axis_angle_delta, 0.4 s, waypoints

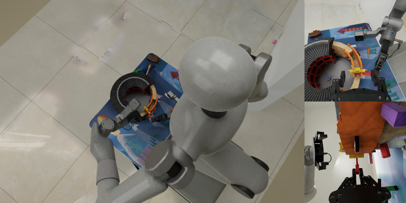R 206 39 106, 61 80 -1, -2 1 -100, 7. L 273 53 190, -15 -78 -61, -98 18 2, 61. Camera 14 285 1431, 19 -23 -95, -78 -63 0

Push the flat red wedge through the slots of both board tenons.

right position: 0.4 -0.1 -0.1; rotation: 0.75 0.65 0.07 0.3; gripper: 0.0
left position: 0.0 0.0 0.0; gripper: 6.0
